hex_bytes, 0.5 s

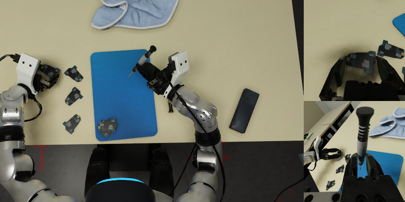R 35 688 226, -68 28 67, 71 47 52, 14. L -258 830 246, 32 64 70, 91 -1 -41, 58. Camera 855, 9 98 18, 100 -9 0

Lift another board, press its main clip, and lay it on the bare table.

800800800800800800FFF79D7F284A80080080076F
